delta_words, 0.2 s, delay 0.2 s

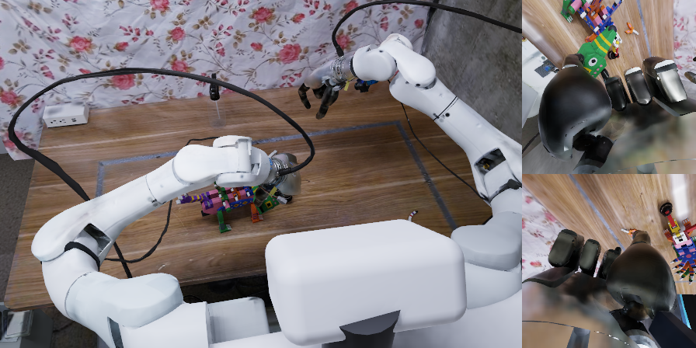R 143 773 828, -10 99 -12, 45 -6 -89, 37, tips 0 -148 240, 1 -194 241, 9 -149 145, 31 -152 139, 49 -153 126. L 15 824 581, -40 88 26, 78 18 60, 39, tips -35 147 227, -34 198 225, -17 158 128, 3 162 122, 21 171 111. Camera 1060, 0 78 62, 100 0 0

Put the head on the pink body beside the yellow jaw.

R right 0 open 2t500500500i500501500 L right 55 down 2 away 25 tipaway 7 cw 13 tipleft 11 close 39t500500500i500500500r500500500
